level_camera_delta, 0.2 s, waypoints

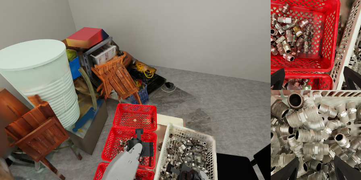R 258 882 253, -9 93 36, 42 -29 86, 54. L 39 750 340, 19 91 37, 98 -17 -7, 89. Base. Camera 968, 0 66 75, 100 0 0

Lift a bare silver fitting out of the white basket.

R500503503500500500501 L500500500 B500500500
